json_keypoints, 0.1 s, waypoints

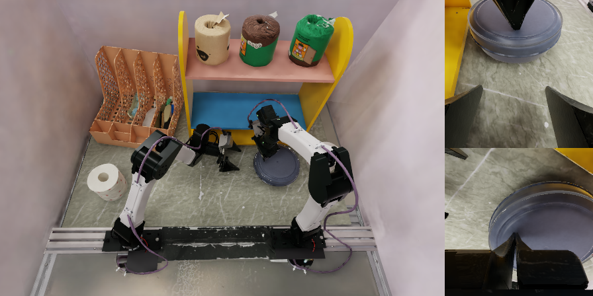R 310 -196 76, 21 10 -97, 43 -90 0, 0. L 321 -93 46, -14 -98 -14, -99 14 2, 90. Camera -175 24 944, 52 -5 -85, -2 -100 4
{"right": {"points": [285.4, -207.8, 193.1, 305.8, -187.1, 76.2, 314.4, -205.2, 76.2]}, "left": {"points": [337.1, 24.9, 63.0, 266.1, -85.4, 47.4, 375.1, -100.3, 45.2]}}

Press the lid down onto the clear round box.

{"right": {"points": [283.8, -211.4, 209.5, 300.2, -191.2, 92.0, 308.9, -209.2, 91.8]}, "left": {"points": [337.7, 16.4, 62.5, 266.1, -93.4, 47.1, 375.2, -109.0, 45.2]}}
